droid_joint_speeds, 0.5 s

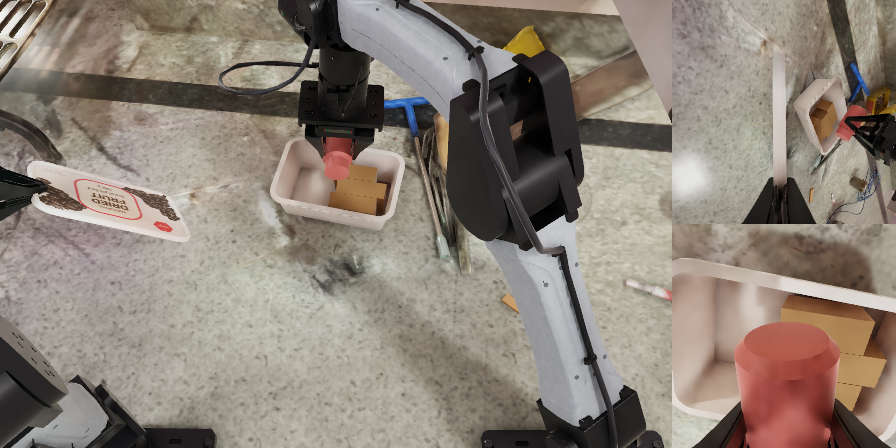R joints 33 132 124 -80 -4 35, 376 11 108, -1 8 -100, -4 -100 -8, 37. L joints 46 75 73 -85 42 -5, 225 321 237, 50 -44 -75, 57 -48 67, 5. Camera -120 -10 730, 52 3 -85, 1 -100 -3

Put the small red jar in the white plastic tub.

[0.08, 0.13, 0.15, 0.01, 0.00, 0.23, 0.72, 0.00, 0.00, 0.00, 0.00, 0.00, 0.00, 1.00]
